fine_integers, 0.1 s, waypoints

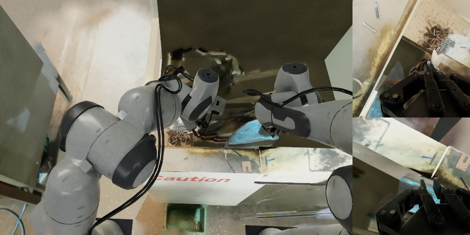R 413 -333 367, -20 -13 -97, -47 88 -2, 21. L 479 -21 290, -4 5 -100, 87 49 -1, 5. Camera -6 34 1321, 44 3 -90, 5 -100 -1
41337,-33259,36674,6944,-28290,1173,2143,47851,-2132,28977,-15549,-26550,-391,452

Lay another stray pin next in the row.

41262,-33301,36723,6921,-28308,1105,2240,37954,-4032,31118,-15110,-26909,-394,14
